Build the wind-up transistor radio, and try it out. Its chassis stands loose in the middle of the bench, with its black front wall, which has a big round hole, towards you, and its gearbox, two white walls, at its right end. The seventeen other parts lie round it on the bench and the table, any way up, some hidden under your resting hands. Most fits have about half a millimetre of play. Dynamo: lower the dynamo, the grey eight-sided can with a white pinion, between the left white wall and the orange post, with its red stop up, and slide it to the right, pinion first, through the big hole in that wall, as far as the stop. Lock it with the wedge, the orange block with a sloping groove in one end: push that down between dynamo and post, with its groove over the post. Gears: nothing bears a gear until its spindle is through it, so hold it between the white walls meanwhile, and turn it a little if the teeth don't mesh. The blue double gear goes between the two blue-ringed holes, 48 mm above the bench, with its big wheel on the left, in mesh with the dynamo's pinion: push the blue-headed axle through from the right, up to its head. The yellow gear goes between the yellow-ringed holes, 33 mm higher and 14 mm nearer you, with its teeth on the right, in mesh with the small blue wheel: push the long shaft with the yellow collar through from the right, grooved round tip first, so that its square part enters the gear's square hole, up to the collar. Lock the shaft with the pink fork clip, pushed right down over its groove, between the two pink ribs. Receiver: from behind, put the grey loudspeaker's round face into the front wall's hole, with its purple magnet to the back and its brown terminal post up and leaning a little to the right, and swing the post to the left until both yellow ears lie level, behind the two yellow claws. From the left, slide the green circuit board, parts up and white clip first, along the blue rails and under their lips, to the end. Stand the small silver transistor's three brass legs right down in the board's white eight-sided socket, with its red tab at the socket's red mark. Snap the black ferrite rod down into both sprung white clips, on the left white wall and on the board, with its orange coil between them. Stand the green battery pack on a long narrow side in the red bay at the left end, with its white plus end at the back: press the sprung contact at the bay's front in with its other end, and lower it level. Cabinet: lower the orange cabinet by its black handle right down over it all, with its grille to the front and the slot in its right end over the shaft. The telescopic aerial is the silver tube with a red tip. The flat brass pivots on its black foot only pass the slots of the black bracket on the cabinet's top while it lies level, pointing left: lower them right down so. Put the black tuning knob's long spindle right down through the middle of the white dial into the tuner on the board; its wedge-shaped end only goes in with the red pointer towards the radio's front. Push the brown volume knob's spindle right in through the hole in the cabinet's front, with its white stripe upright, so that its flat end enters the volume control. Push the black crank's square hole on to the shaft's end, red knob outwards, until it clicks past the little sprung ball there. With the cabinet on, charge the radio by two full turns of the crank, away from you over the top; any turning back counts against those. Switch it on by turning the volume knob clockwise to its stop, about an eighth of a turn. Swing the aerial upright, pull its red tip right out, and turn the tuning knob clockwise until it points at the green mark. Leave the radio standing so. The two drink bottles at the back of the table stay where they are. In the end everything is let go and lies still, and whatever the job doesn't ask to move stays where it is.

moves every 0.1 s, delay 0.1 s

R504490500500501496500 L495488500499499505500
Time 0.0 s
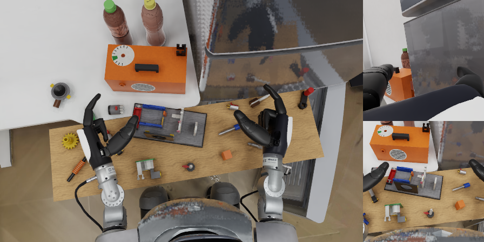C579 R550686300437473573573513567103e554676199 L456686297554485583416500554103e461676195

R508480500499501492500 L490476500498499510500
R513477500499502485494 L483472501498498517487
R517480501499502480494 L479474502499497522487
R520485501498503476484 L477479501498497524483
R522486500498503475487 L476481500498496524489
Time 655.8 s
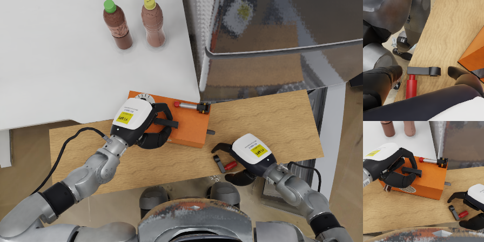C579 R532718261439577480454486588075e582656205 L493693287577564503512481597015e426641226

L498504499
L498504499
L498504499
L498504499
L498504499
L498504499
R500503501 L498504499
R500506501 L498504499
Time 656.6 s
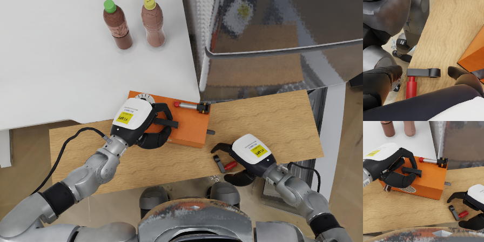C579 R532718261438576480455486588075e582656205 L493693287577564503512481597015e426641226

R500507501 L498504499
R501507499 L498504499
R501506499 L498504499
R501506499 L498504499
R500506500 L498504499
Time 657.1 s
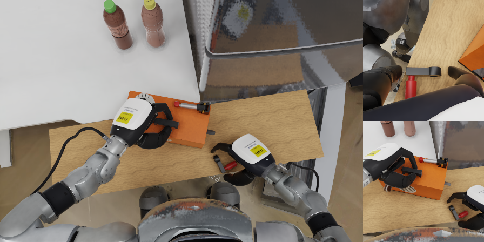C579 R532720261438576480455487589075e582657206 L493693287577564503512481597016e426641226

R500506500 L498504499
R500505500 L498504499
R500505499 L498504499
R500505499 L498504499
R500504499 L498504499
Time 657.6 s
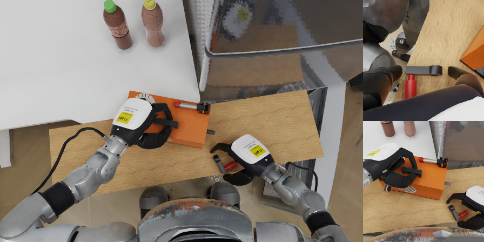C579 R532722261438576480455487589075e581659207 L493693287577564503512481597016e426641226

R500503500 L498504499
L498504499
L498504499
L498504499
L498504499
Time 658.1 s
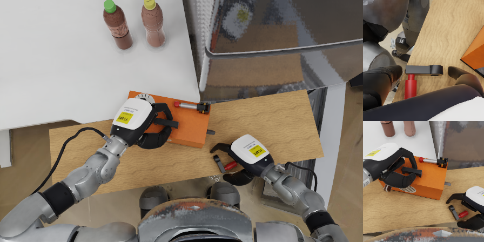C579 R532723261438576480455487588076e581659207 L493693287577564503512481597016e426641226

L498504499
L498504499
R501497500500500501481 L498504499
R501494500500500501481 L498504499
R501494500500500501490 L498504499
